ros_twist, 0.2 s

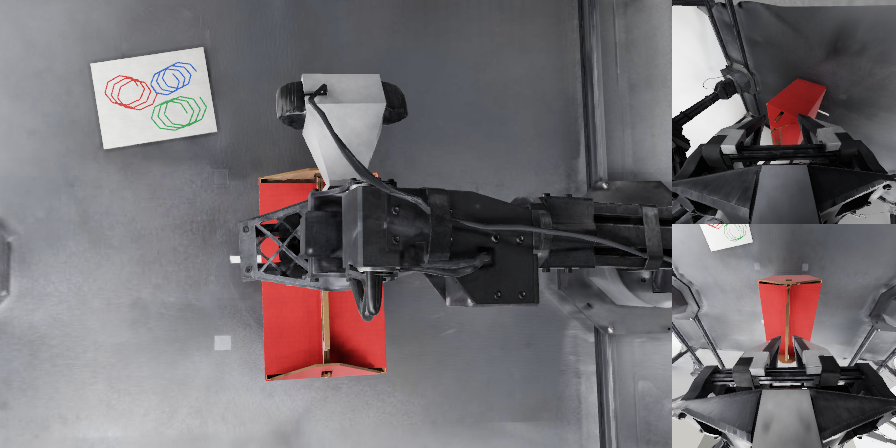R 10 -41 287, -5 7 -100, 5 -100 -8, 19. L -186 3 268, 29 -56 -77, -1 80 -59, 55. Camera 1 -9 867, 6 -7 -100, -2 -100 7

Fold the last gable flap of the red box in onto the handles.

right_twist: {linear: {x: 0.119, y: -0.013, z: 0.016}, angular: {x: 0.41, y: 0.19, z: 0.06}}
right_gripper: {position: 0.013}
left_twist: {linear: {x: 0.002, y: -0.001, z: 0.003}, angular: {x: 0.00, y: 0.00, z: 0.00}}
left_gripper: {position: 0.056}
